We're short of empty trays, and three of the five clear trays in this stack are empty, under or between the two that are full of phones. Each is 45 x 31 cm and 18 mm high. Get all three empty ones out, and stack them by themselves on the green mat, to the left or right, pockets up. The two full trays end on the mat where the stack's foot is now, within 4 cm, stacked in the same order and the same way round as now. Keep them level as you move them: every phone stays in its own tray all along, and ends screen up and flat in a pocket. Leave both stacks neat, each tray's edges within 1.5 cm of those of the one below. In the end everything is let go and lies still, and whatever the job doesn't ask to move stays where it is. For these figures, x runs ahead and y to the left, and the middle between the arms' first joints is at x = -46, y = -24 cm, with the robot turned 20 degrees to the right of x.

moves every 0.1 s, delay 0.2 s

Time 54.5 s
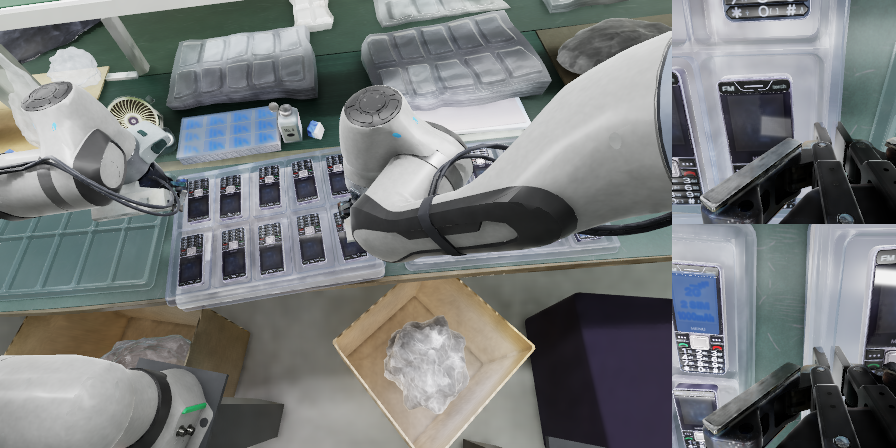C562 R504660335501600509401502484010e573531259 L393660349500600508401501485010e401515262

R500490495 L498489498
R500490495 L498489498
R500490496 L498489499
R501491497 L499491499
R502493497 L500495498
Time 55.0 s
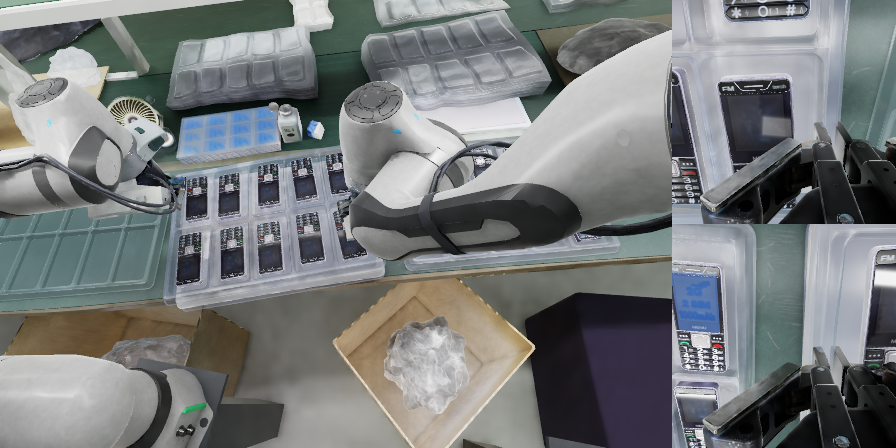C562 R503659335500600509401501485010e573530259 L393659349500600508401501486010e401515260

R502496498 L500499497
R502499499 L500502498
R502500501 L500503499
R501501502 L499503501
R501501503 L499503502
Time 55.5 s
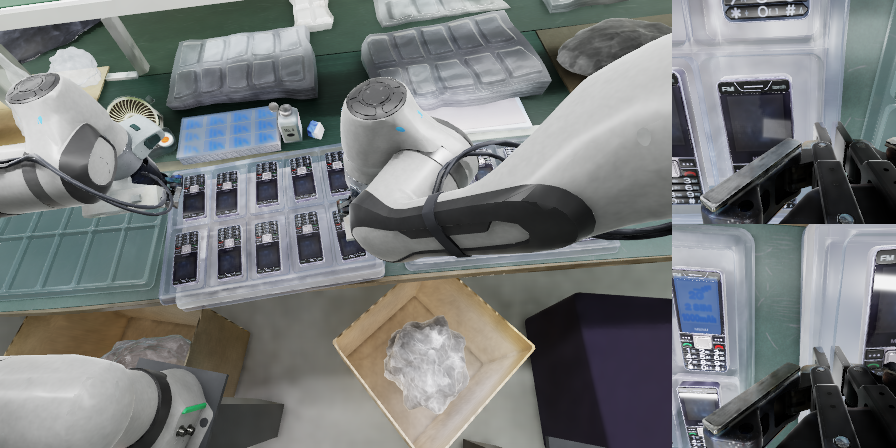C562 R503657334499600509401501485010e574529257 L393656349499600509401500487010e401514257

R501500503 L499503502
R501501503 L499503503
R501501502 L499502503
R500501502 L499502503
L498502503
